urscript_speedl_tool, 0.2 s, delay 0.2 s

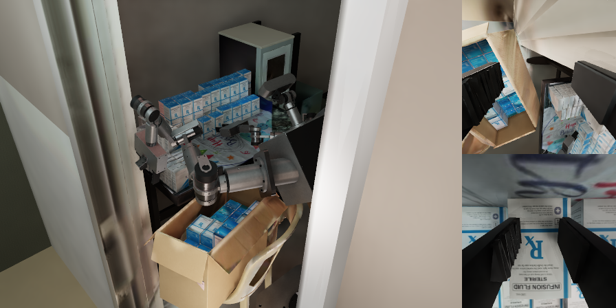R -57 1181 1986, -63 38 68, -74 -1 -68, 39. L -307 923 1220, -18 96 21, -65 -27 71, 72. Camera 1222, 0 56 83, 100 0 0

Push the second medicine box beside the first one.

speedl(in_tool([0.000, 0.000, 0.000, 0.01, 0.00, -0.03]), a=5) # right
rq_move(125) # right
speedl(in_tool([0.000, 0.000, 0.000, 0.00, 0.00, 0.00]), a=5) # left
rq_move(4) # left
